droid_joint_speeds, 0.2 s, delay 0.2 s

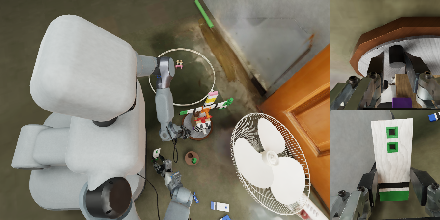R joints 150 -46 114 81 34 14 -50, 108 -16 133, -46 77 -44, 88 33 -35, 42. L joints 31 -59 72 -88 86 29 68, 337 151 35, 53 20 -82, -34 94 2, 25. Camera 159 -190 1290, 1 38 -93, 100 -3 0

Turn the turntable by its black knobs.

[0.00, 0.00, 0.00, 0.00, 0.00, 0.00, 0.00, 1.00, 0.03, 0.06, 0.02, -0.07, 0.04, 0.03, 0.01, 0.76]
